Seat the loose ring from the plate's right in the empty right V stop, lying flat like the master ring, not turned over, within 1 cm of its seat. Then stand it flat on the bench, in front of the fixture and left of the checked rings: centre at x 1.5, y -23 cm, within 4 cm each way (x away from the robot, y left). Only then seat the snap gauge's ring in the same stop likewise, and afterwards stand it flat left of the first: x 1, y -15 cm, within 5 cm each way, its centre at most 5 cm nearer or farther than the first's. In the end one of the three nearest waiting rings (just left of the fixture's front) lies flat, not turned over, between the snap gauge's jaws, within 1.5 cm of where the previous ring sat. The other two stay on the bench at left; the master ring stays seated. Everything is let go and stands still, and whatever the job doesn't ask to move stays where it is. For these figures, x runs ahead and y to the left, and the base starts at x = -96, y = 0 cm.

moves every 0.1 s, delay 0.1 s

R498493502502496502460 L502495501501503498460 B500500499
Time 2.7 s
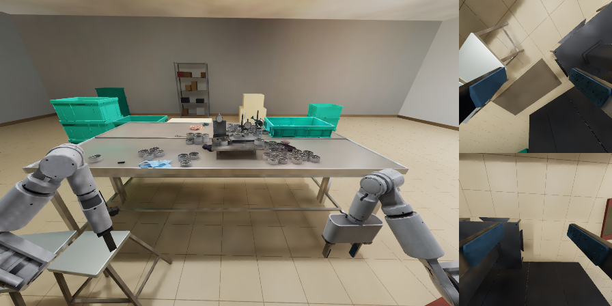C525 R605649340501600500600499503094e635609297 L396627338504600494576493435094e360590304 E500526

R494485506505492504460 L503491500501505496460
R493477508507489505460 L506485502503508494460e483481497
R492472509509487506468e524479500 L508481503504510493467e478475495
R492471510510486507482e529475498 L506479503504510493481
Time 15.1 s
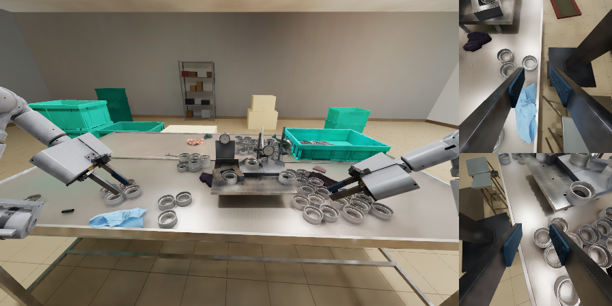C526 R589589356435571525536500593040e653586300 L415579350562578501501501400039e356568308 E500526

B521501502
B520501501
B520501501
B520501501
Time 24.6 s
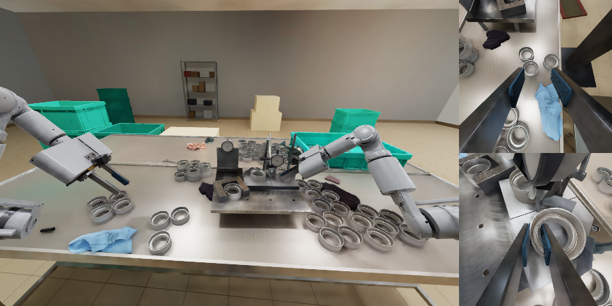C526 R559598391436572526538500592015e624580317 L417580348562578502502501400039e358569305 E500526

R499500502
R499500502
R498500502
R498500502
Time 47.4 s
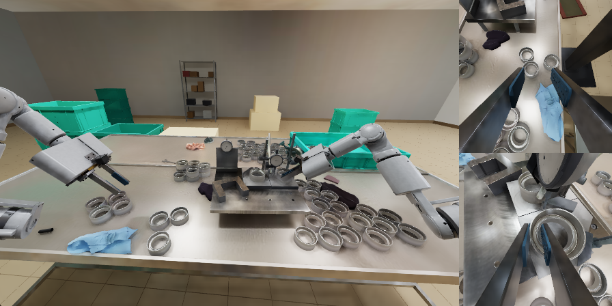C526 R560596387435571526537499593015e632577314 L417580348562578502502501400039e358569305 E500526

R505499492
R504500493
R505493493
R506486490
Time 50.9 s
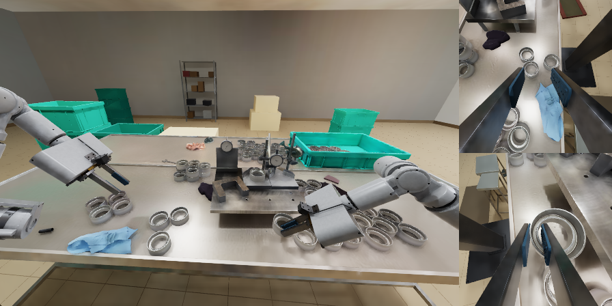C526 R545608332432571516524501597015e658577297 L417580348562578502502501400039e358569305 E500526

R500513500
R500513499
R500513500e505498495
R500513500e505496495
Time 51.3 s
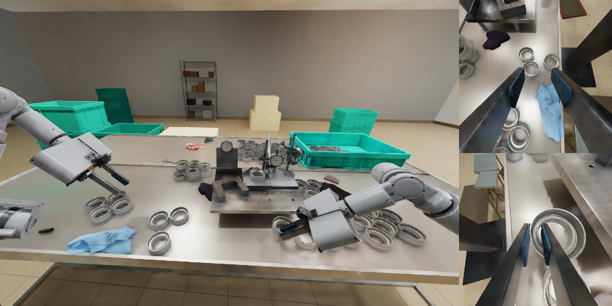C526 R544613331432571516524501597015e659578295 L417580348562578502502501400039e358569305 E500526

R501511501
R500512500
R500513500
R500513500
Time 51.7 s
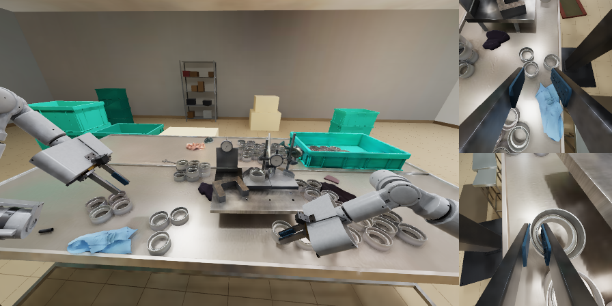C526 R545618331432571516524501597015e660578294 L417580348562578502502501400039e358569305 E500526

R500511500e503497497
R500510500e504495497
R500507501
R500506500
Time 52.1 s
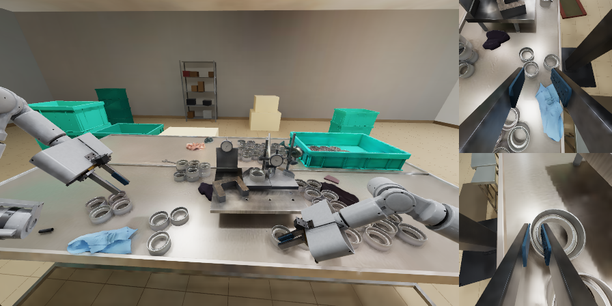C526 R545622331432571516524502597015e661579293 L417580348562578502502501400039e358569305 E500526

R500503500500499500521
R500501500500499500521
R500500500500500500514
hold
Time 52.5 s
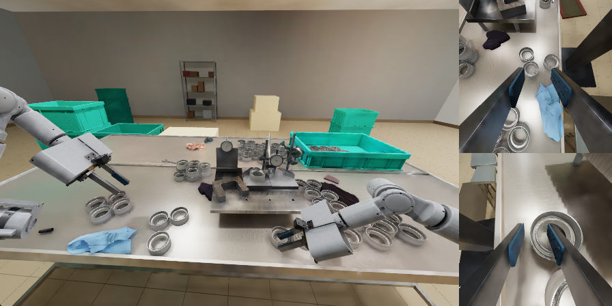C526 R545623332432571516524501597035e661579293 L417580348562578502502501400039e358569305 E500526

hold
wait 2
R501490500
R502480499
R506466499500500500540e506473500
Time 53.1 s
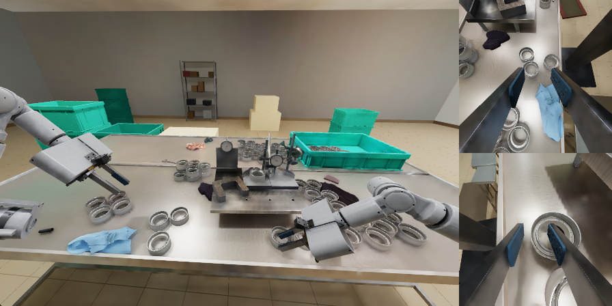C526 R545620332432571516524501597035e661577293 L417580348562578502502501400039e358569305 E500526

R511455498500500500540e508467497
R517452497501500500540
R521455495501500500536
R525456494500500500523
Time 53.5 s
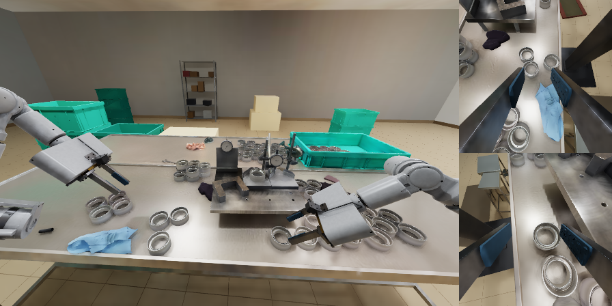C526 R551600330431571516523501597085e665565291 L417580348562578502502501400039e358569305 E500526

R528458493500500500509
R523469495
R517478497e509485486
R509489498e505490491
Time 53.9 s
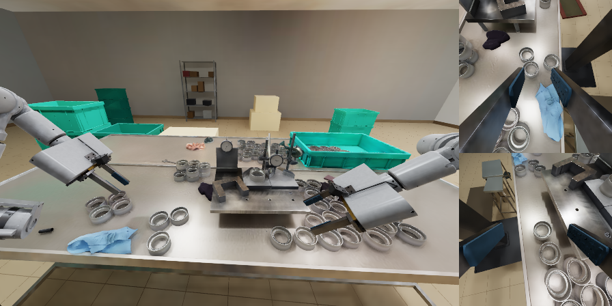C526 R561586328431571516523501597094e669559286 L417580348562578502502501400039e358569305 E500526

R503497500
hold
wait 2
L503504503500499501500e500502500
L510513509500495502500e499506499
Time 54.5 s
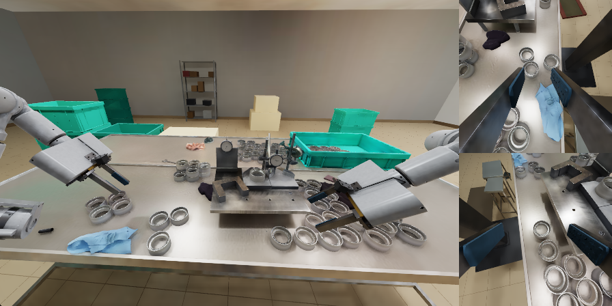C526 R562585328431571516524501597094e670557284 L417581348562579502502501400039e357570305 E500526

L520525515501491503500e497511497
L529536516501490503500e496515496
L535542513501491502500e496517496
L540545507501493501500e497518496
